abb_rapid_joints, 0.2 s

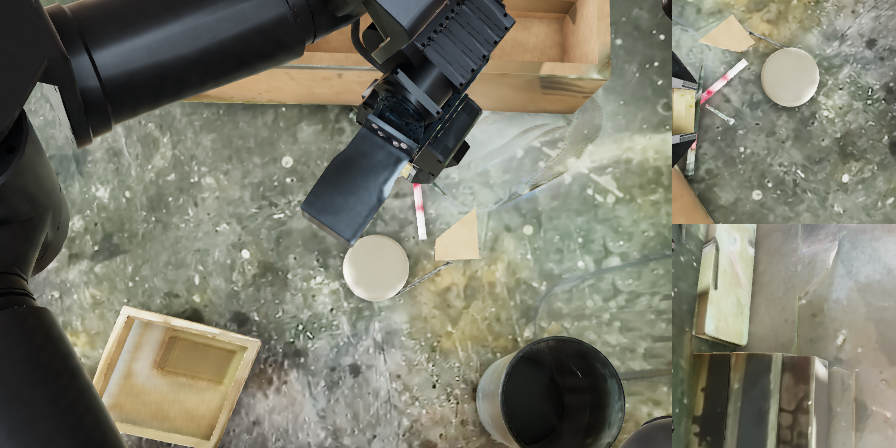R joints 0 -9 0 -117 -9 42 5, 565 -226 113, 95 16 -28, 16 -99 -2, 107. L joints -79 32 -90 -92 -23 -65 -76, 371 77 92, -2 -2 -100, 60 80 -3, 32. Camera 154 192 842, 20 -7 -98, -1 -100 7
T_ROB_R: MoveAbsJ [-0.4,-8.6,-0.4,-117.3,-9.3,42.2,5.1], vmax, fine, tool0;
T_ROB_R: g_MoveTo 106.6;
T_ROB_L: MoveAbsJ [-79.1,31.8,-90.0,-92.2,-23.0,-65.2,-75.5], vmax, fine, tool0;
T_ROB_L: g_MoveTo 31.8;

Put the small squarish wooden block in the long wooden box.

T_ROB_L: MoveAbsJ [-84.2,34.0,-90.9,-89.6,-13.7,-57.5,-80.3], vmax, fine, tool0;
T_ROB_L: g_MoveTo 0.0;
